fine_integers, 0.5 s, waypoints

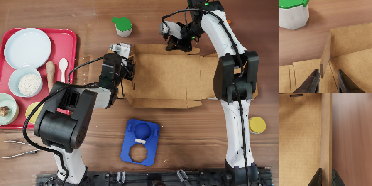R 489 -75 40, -6 58 -81, 99 -5 -11, 8. L 444 81 41, 76 -35 -55, -34 -93 13, 21. Camera 45 44 905, 29 0 -96, -2 -100 -1
48899,-7475,4037,-19118,-17531,-4953,832,44371,8116,4146,25245,-3531,13072,2140

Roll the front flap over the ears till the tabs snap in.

47923,-7587,4324,-19210,-17685,-4999,0,41068,11838,9261,25443,-3075,10801,3030
